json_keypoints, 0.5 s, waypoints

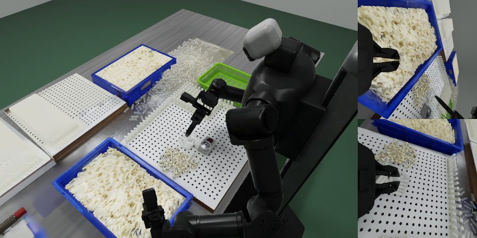R 347 64 49, 23 33 -92, 22 -93 -28, 13. L 256 479 55, 63 -43 -65, -57 -82 0, 3. Camera -124 772 1075, 41 -55 -73, -80 -60 0
{"right": {"points": [319.2, 24.8, 159.3, 342.9, 80.1, 54.1, 350.3, 48.9, 44.7]}, "left": {"points": [180.7, 530.8, 132.6, 249.4, 469.3, 54.9, 262.7, 488.6, 55.0]}}

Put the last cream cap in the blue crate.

{"right": {"points": [319.1, 25.7, 160.9, 340.8, 89.2, 58.3, 351.8, 42.2, 43.9]}, "left": {"points": [181.7, 530.3, 133.4, 241.7, 456.5, 55.7, 271.7, 499.1, 55.8]}}
